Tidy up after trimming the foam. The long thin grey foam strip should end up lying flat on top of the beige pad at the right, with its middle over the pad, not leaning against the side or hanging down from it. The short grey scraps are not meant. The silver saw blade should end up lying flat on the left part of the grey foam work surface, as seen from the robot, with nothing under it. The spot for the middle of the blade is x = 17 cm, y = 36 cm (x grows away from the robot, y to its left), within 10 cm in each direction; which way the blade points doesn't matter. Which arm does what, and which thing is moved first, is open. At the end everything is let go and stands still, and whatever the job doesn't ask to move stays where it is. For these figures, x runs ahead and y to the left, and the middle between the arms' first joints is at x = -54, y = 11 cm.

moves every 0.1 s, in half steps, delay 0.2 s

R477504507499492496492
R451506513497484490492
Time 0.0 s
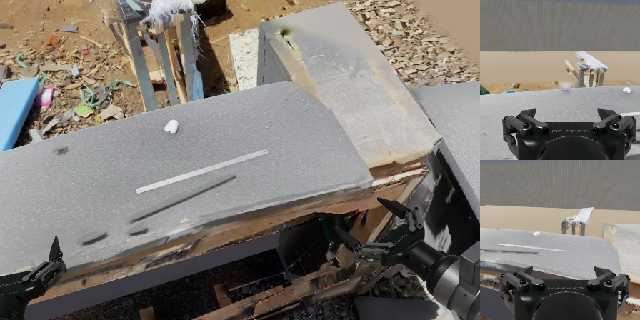C552 R550677360445529578582501557103e617681220 L408677345481528594598497521102e396684191

R437508517497476484485e576448592
R432508519498472482489e588426608
R431516517496470482484
R432514519496470482489
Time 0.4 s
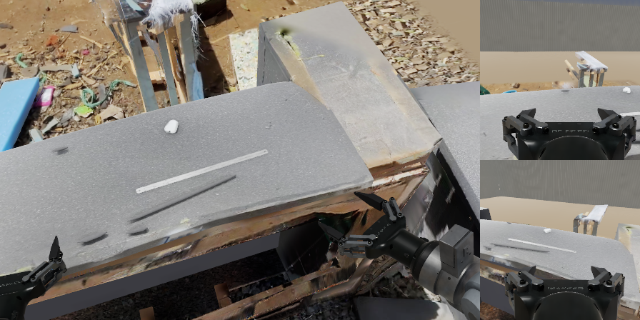C552 R540678363438535570574497567091e626675232 L408677345481528594598497521102e396684191

R432512521496470482484e554398633
R433510522498472482489e549368640
R438516521496472480485
R438516521496472480489
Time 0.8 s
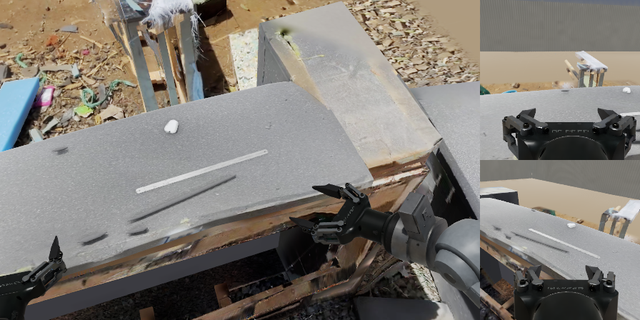C552 R525680366429544555558491581073e637660257 L408677345481528594598497521102e396684191

R440510526498472480485e462512605
R431508523498470480489
R421500526497470484485
R421496526496472486489
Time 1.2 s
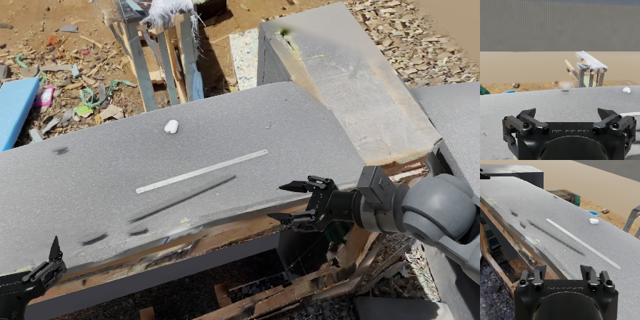C552 R513684369427556539538487591056e636648281 L408677345481528594598497521102e396684191

R427500528496472486484e437486605
R431504527497472484489
R432506525498472482493
R431506523497472484500
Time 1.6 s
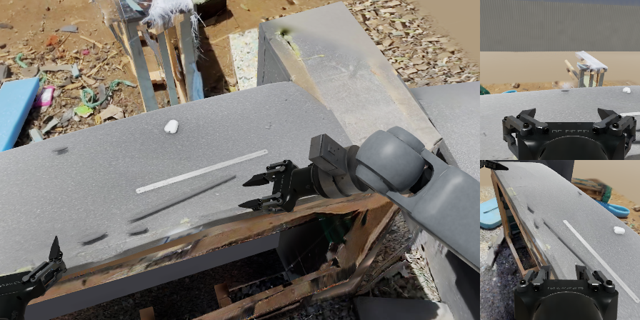C552 R498685373428566521516486598039e621654301 L408677345481528594598497521102e396684191

R430510525497472484500
R431514523498474482500
R434520520498474482500e406456571
R441522518497474484500e412454559
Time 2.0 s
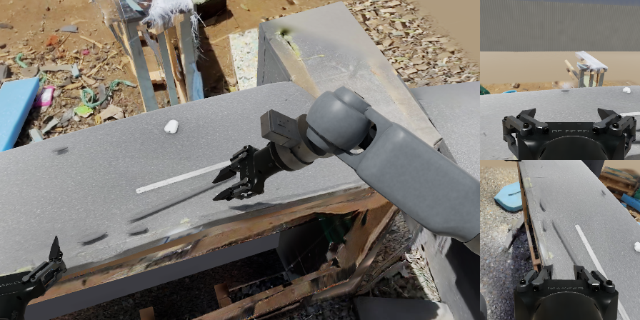C552 R485688376434575505494488599035e605650319 L408677345481528594598497521102e396684191

R465518516498484489500
R473516512497486490500
R476520509498482489500
R472520507498484489500e440462526
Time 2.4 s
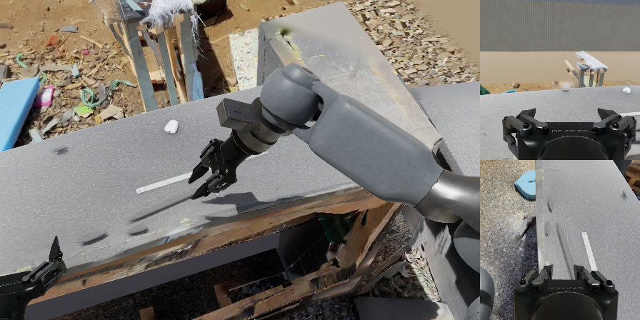C552 R475692378441580494477491597035e589643329 L408677345481528594598497521102e396684191

R481516506498484489500e448458522
R491516508498484489500
R490514505499486489500
R492512506499490491500
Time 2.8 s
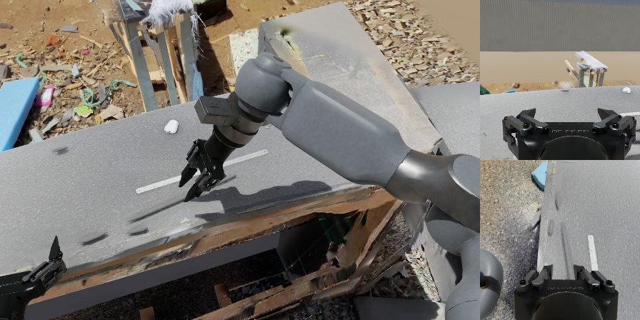C552 R470695379449584485464495593035e578637334 L408677345481528594598497521102e396684191

R491510501498488493500e461468510
R492512504499488491500e456464510
R496512507501488490500
R497506503499494496500
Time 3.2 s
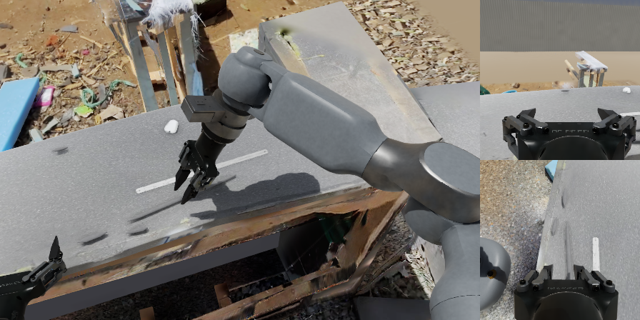C552 R468698379455587479455499589035e570633336 L408677345481528594598497521102e396684191

hold
hold
hold
hold
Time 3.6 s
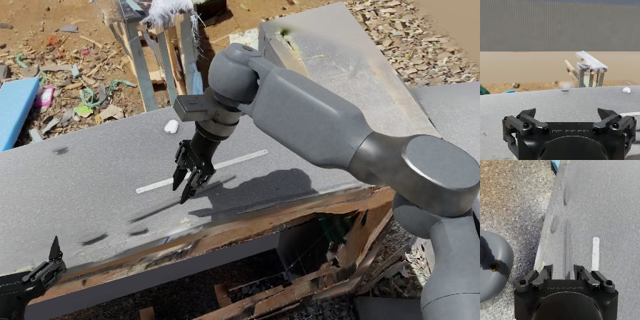C552 R467699379458588477452500588035e565631337 L408677345481528594598497521102e396684191

R499504504
R496508507
R494510506
R494512506e484484503
R496514507e485482501
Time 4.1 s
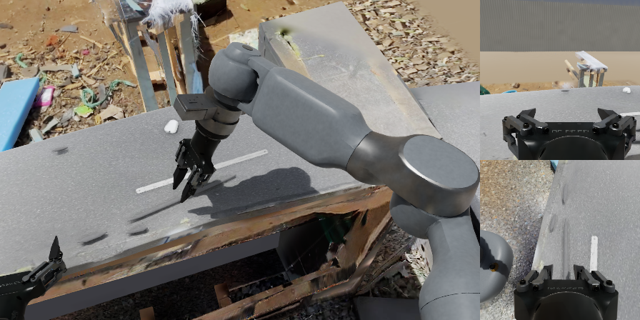C552 R467699380458588477452500588035e564631337 L408677345481528594598497521102e396684191

R501512511
R498512506
R497514503
R498518499
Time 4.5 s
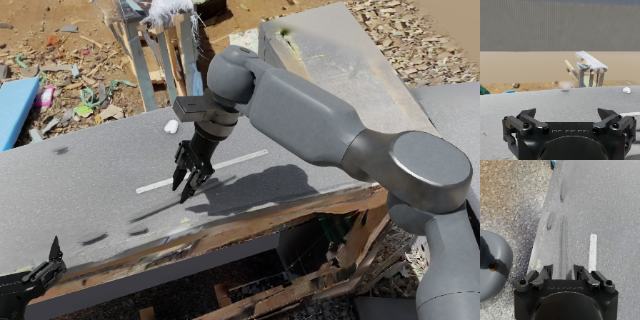C552 R467702382459588477452500588035e562629337 L408677345481528594598497521102e396684191

R498516499e494490500
R498516499e493486502
R503514503
R501514503
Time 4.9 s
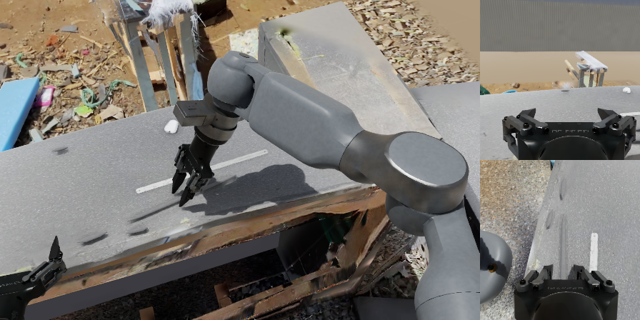C552 R466705381458588477452500588035e561629337 L408677345481528594598497521102e396684191

R500500500
R500500500
hold
hold
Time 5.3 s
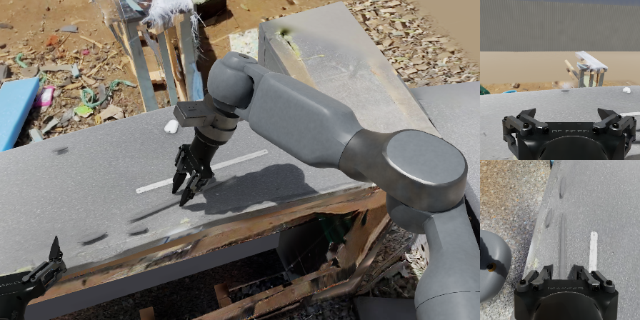C552 R466705382458588477452500588035e561628337 L408677345481528594598497521102e396684191

R500504500500500500466
R500506500500500500466
R500506500500500500477
R498502499500500500495
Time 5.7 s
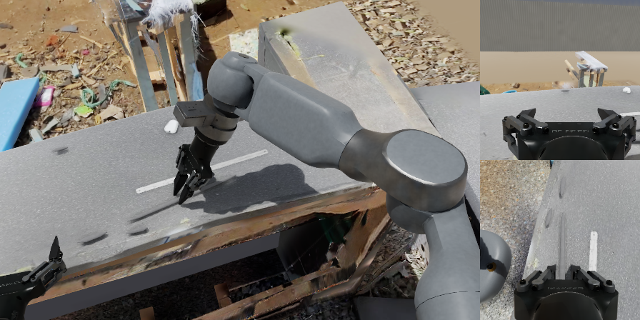C552 R466705382458588477452500588015e561628337 L408677345481528594598497521102e396684191

R498488499500500500495
R498474499500500500495e502472501
R505454504e506462500
R513446511
R509464505
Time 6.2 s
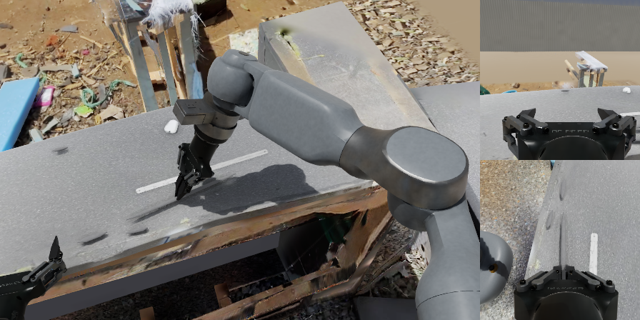C552 R466702381458588477452501588006e561626337 L408677345481528594598497521102e396684191

R503486503
R499498497
hold
hold
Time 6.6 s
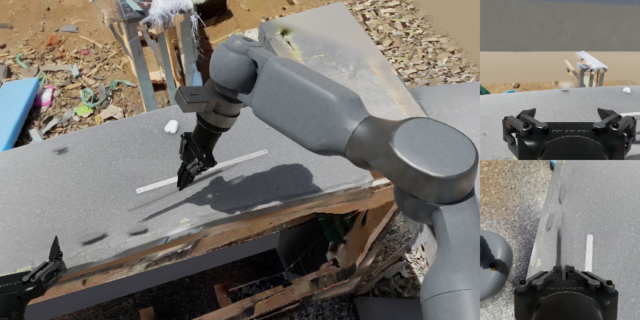C552 R468697383458588477452500588006e563622337 L408677345481528594598497521102e396684191

hold
R520494509499510502495
R542490521499520502495
R560488533500530500495 Le466464499
R559488533502534501495 Le456452500
R559490531502536501495
R562492530500534500495
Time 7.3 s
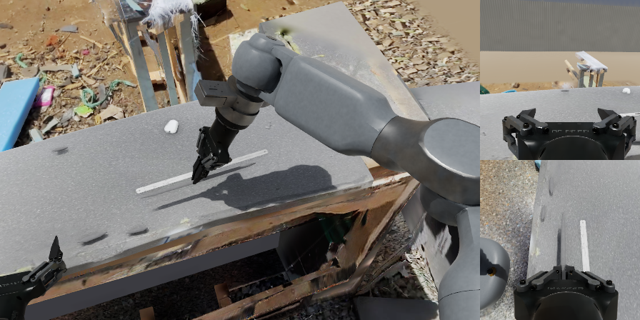C552 R477696387455588484467500595006e572622336 L408676345481528594598496521102e393681191

R562492530500534500495 Le464458500
R561494531500536500495 Le455446502
R561496531499536502495
R561500531501534503495e554492478
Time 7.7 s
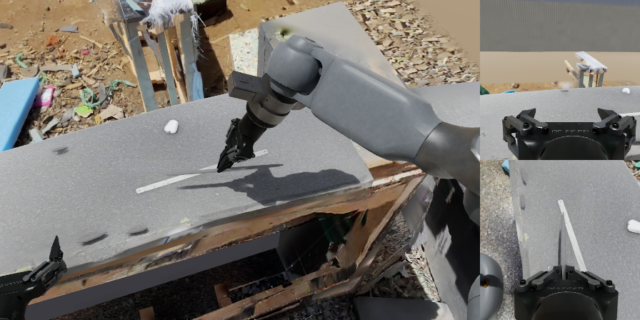C552 R489695394453588497493500600006e586621332 L408676345481528594598497520102e389677191

R564502530500534500495e550490477 L518506515496506501492
R566502531501536498495 L536510529492514504492e463466540
R563498532500536500495 L548510540492522506486e457460551
R569502532501534498495 L547514542489524507490
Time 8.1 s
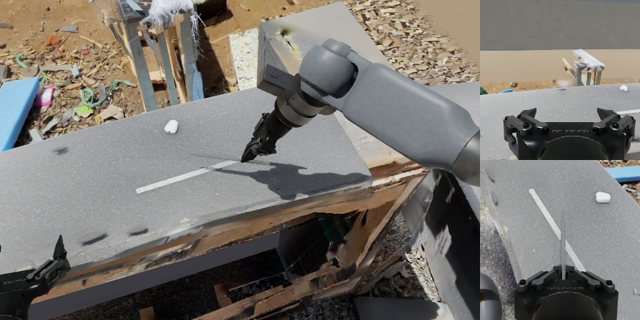C552 R501695401452588509519501598006e596620328 L411677347484530594599498517098e387674194

R572502535501536496495 L547516542487524508485
R571502533501536496495e511432480 L546514543489524507490e472468562
R571500533501536496495 L544512545489524507485e470460564
R571500533501534496495 L538516543489522509490
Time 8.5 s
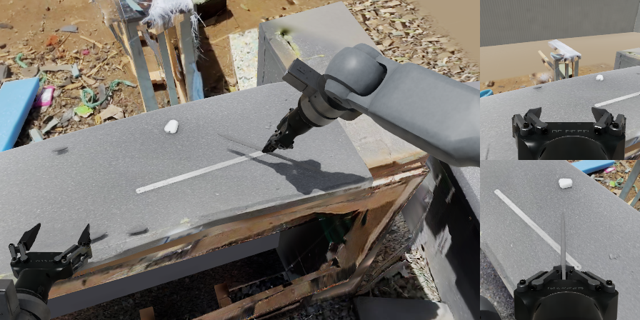C552 R513695408456587520544502590006e602609324 L423680355501537593600503498082e382671206

R570502530499534497495e505460485 L540516543489522509486
R569502532501536498495e500462487 L543516542487522508490e485468569
R568500536501536496495 L538512545489522507486e475440572
R566502531501534498495 L536514544489522507490
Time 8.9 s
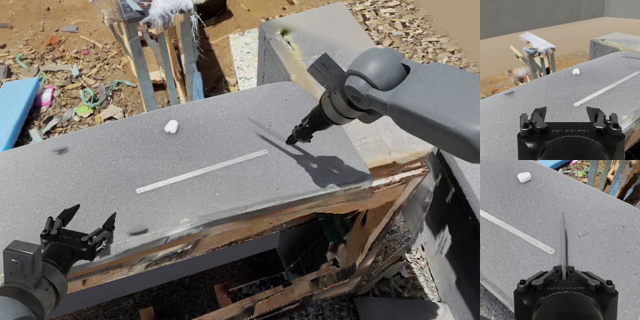C552 R527695415463588531566502575006e603601321 L435682364516545588597507479066e379667220

R565500533500536500495 L532520543487522508486
R569500534501536498495e499484496 L534518543487522508490e487424576
R569498534501536498495e495484496 L527518545489520509485
R566498535501536498495 L529518546489520509490
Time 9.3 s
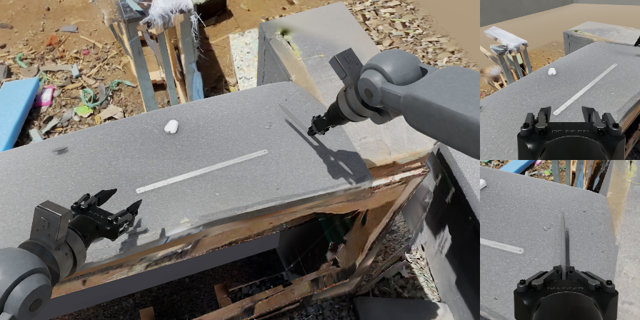C552 R540696421473588539583502555006e605598319 L448684372530553580591509460051e377657236

R568498536501536498495 L529520546489520509493e510434575
R566500535501536498495 L522516548489520509500
R567500533500536500495e483490507 L521516550489520507500
R564500535500536500495e478486507 L523516550489518507500
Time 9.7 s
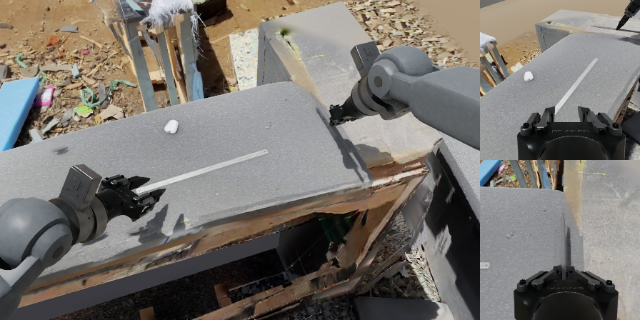C552 R553696428484588545595501532006e604596319 L460687380541561568581510442039e380645253

R570500537501536496495 L521520550489518507500e540432575
R567502538503536499495 L521522550489520507500e546424575
R563516532501536498495 L512524553490518509500
R555520530501532498495 L507526549491516508500
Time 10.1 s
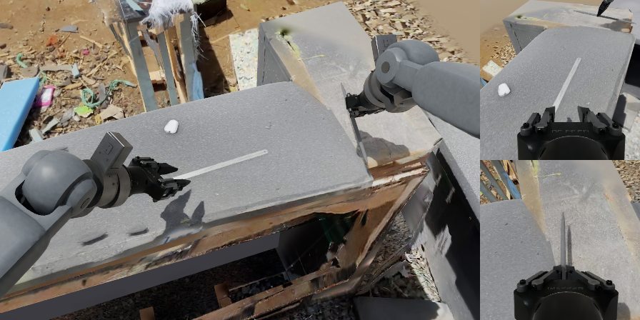C552 R566696434496588547600501506006e601596321 L472691388550569553568508427039e388636270

R531514519501520498495 L492518535494508504500
R525514515501518498495 L483516532496508505500e536464531
R519516513500518500495 L489518526496512505500e541462533
R516518510500514500495e501530509 L491514526496510505500
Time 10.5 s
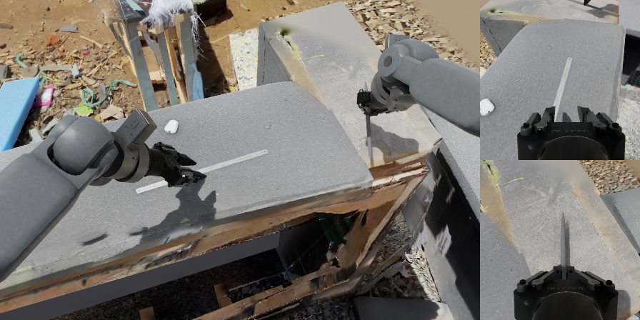C552 R576700439506588547599500486006e598599324 L479696394553574541557505418039e400628282

R514514507500508500495e511530504 L481512523494508504500
R507512504 L478510522496510505500
R507510504 L478508522499508504500
R505508504 L474506521499504504500
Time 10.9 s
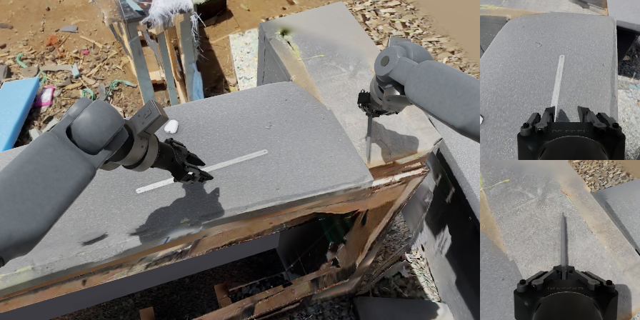C552 R578703440510588546598501478006e598604325 L483699396555578531547502412038e410624289

R505508504 L475508519497506503500
R503508503e511518499 L479508518497508503500
R501508503e511520498 L475508519499506504500
R500506500 L469504517
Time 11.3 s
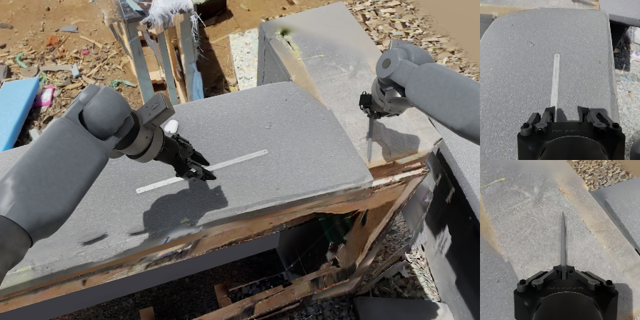C552 R579705441510588546597500478006e598605326 L485701397555580523539499408038e419624294

L468500514
L471498511
L474498508
L474498508
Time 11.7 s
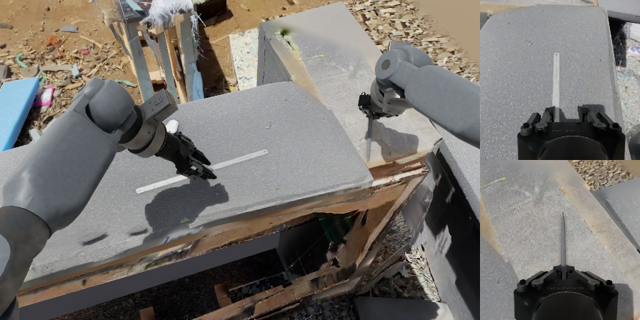C552 R579705441510588546597501478006e599607326 L484702398554581520537499407038e425624296

L476498509
L483498507
L490496505
L495498502
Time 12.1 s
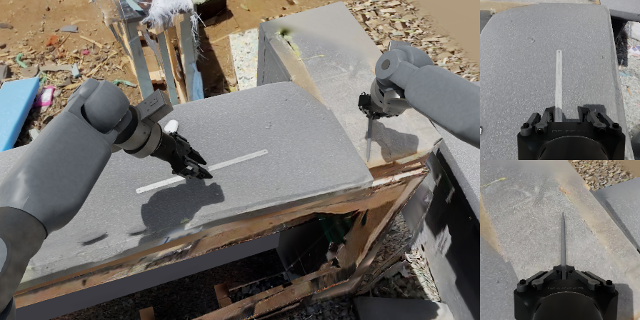C552 R579705441510588546597501478006e599607326 L482702399554581521537499407038e424624296

hold
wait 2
R503500499500500500522 L496504505
R503500499500500500522 L495506509
R500500500500500500518 L497512509
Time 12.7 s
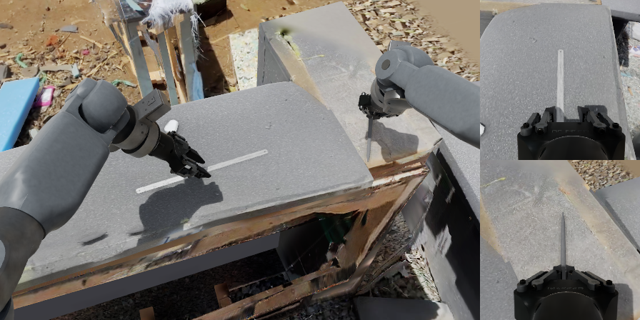C552 R579705441510588546597501478007e599607326 L481702399554581522538500407038e424624296

R501502498500500500506 L497514508
L496516505
L497516503
L499518502
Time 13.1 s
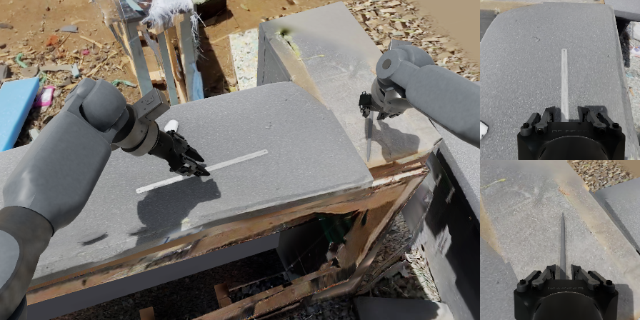C552 R579705442510588546597501478026e599607325 L480703401554581522538500407038e427626297

L500518500
Re507510498 L499518497
Re507512498 L499520497
R500500500 L500500500
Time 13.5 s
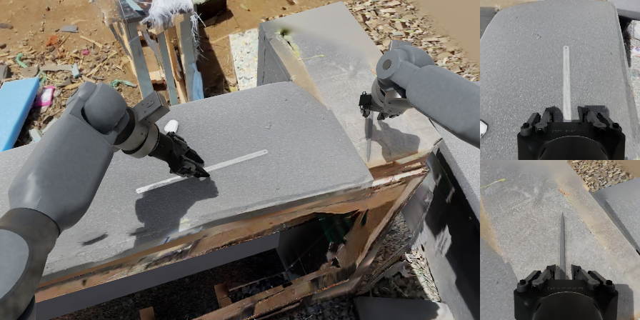C552 R580705441510588546597501478026e599608325 L480706402555581522538500407038e429627298

L500500500500500500500
hold
hold
R500492500 L501506498500500500484
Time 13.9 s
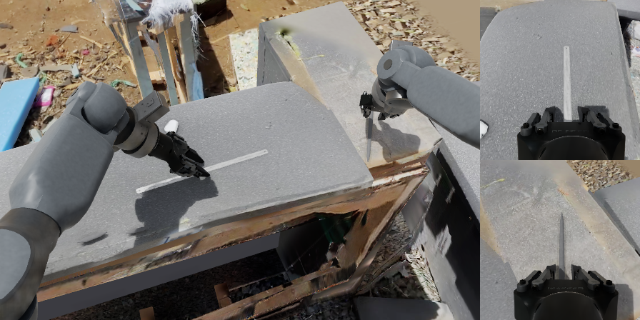C552 R580705441510588546597501478026e600609325 L480706402555581523538500407038e429628298

R500484500 L501510498500500500484
R498470499 L500510500500500500466
R496458501 L501510498500500500474
R493452502 L499508497499500502486
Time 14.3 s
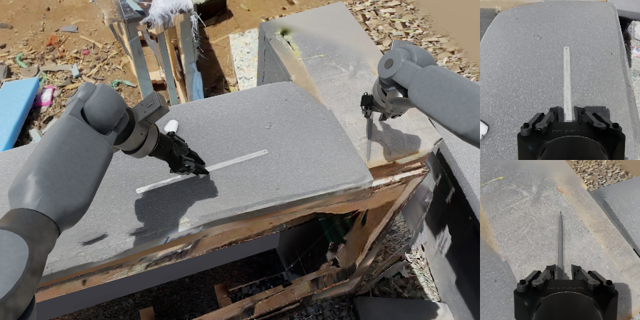C552 R580704440510589545597500478026e600608325 L480706402555580523538501407020e429628298

R493452502 L501508498497500501488
R493452502 L499492497497500501488
R494452500 L499476497500500500488
R494452500e517496489 L493456496
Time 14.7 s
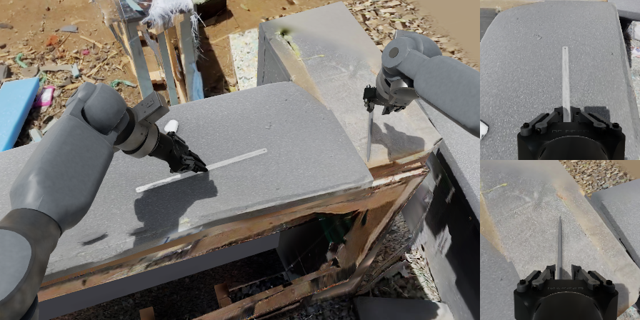C552 R580697439511589545597500478026e602605323 L481706402555580523538500407013e429628298

R493452502e516498491 L488442498
R492468504 L494460498
R494484504 L503484499
R496490505 L508498496
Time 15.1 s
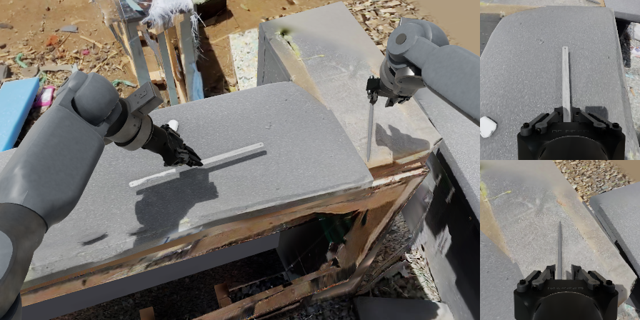C552 R580691439510589545597500478026e604604322 L478698402554581523538501407013e426624297

R496490505 L504498499
R496488505 L502496501
R496488505 L502496501
R499492504 L504496499
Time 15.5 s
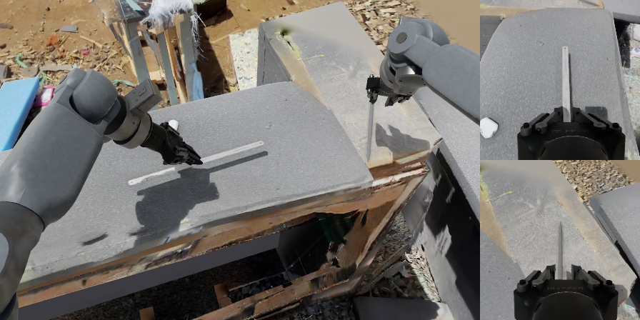C552 R580690438510589545597500478026e604604321 L478698402554581523538501407013e425623297

R499496502
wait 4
L477496494
L453492488500498500490
L431490485499494502490
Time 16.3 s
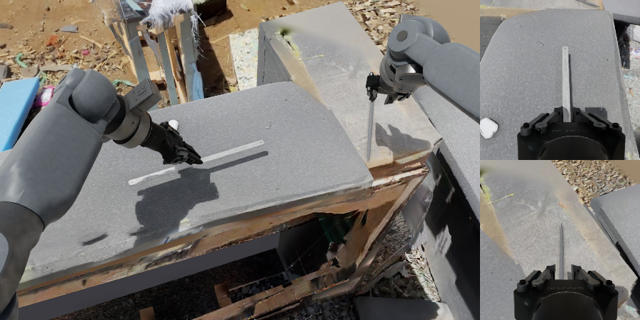C552 R579689439510588546597501478026e605604321 L478697401555580523537500407013e424623296

L432490483
L435494480500498500490
L431500480500496500490
L427502479
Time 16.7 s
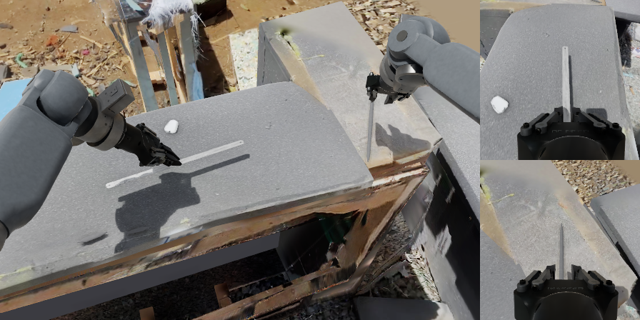C552 R579689439510588546597501478026e605604321 L466695398555580524540500408013e415621292

L431502480501496503490
L431502480
L429504480499496502490
L429504480499494502490e463508472
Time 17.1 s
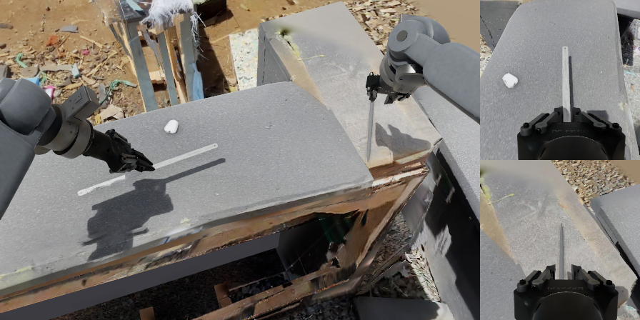C552 R579689439510588546597501478026e605604321 L452695395554580526543500410013e406620287

L426504481e463510472
L432502481501496498490
L432504483500496500490
L426504481500494500490
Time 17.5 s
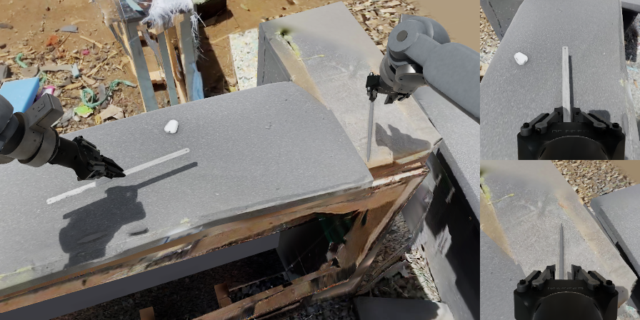C552 R579689439510588546597501478026e605604321 L438695391552581527546501411013e399620281

L426506481
L424506480499494502490
L424506480499494502490
L425508479
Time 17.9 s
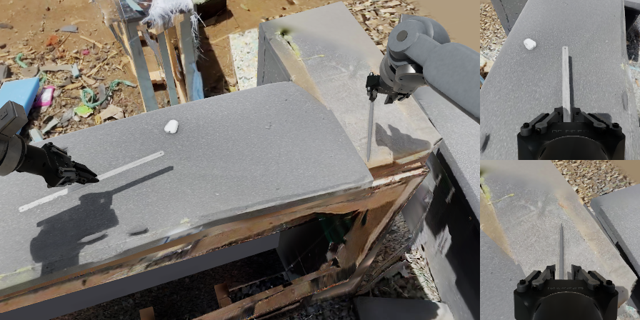C552 R579689439510588546597501478026e605604321 L424695387552580529548500412013e394621277

L422510482499494502490
L424520482499492502490
L426526481499494502490
L443534482
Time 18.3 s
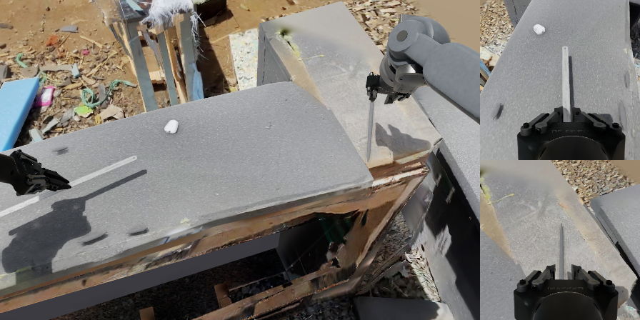C552 R579689439510588546597501478026e605604321 L410695384551580531551501414013e391622274

L453536488499496502490
L467532491
L477528492
L485522495
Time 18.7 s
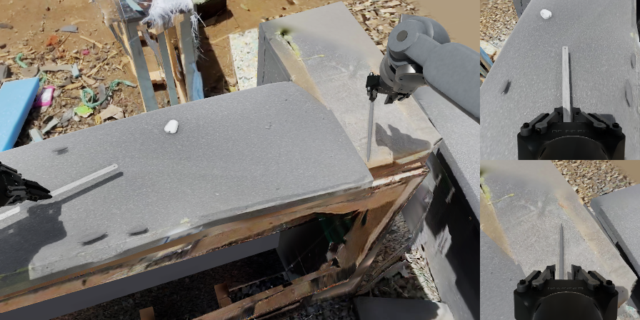C552 R579689439510588546597501478026e605604321 L401701381550580532553501415013e390624273

L489520496
L492514499499500502522
L494508498500500500522
L496500499500500500519
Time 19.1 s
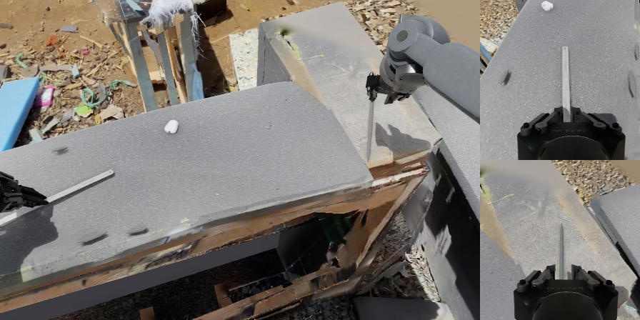C552 R579689439510588546597501478026e605604321 L398704380550580532553501415014e390626273

L496494499498498499506
L493472496
L489450496
L484436492e491456489
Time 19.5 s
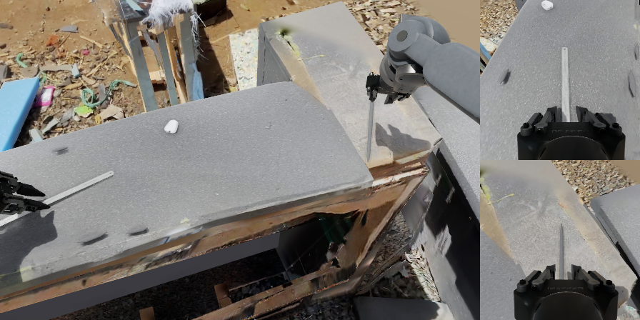C552 R579689439510588546597501478026e605604321 L398704380550580532554500416033e390626273

L484434490e491456489
L486464491
L493492496
L497508497
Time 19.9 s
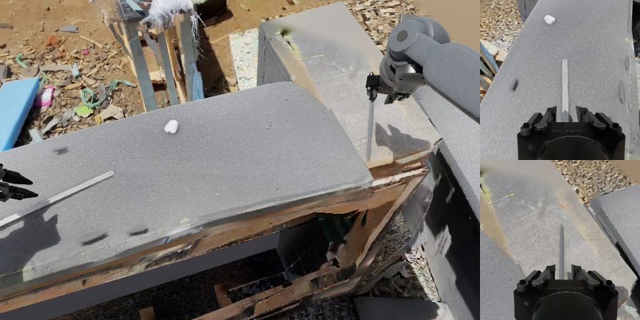C552 R579689439510588546597501478026e605604321 L396691379550580533554500416033e389619272

L495506496
L494506498
L496504499
L496504499
